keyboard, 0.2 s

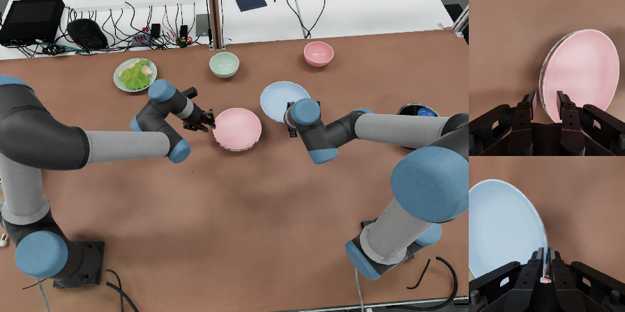R 184 947 620, -1 89 46, 7 46 -89, 7. L -122 992 630, 44 89 9, 88 -45 16, 28. Camera 1077, -2 89 45, 100 2 0

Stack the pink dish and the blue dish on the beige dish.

R> a51 f1 s19 q5 x7 L> a28 r28 s6 z8
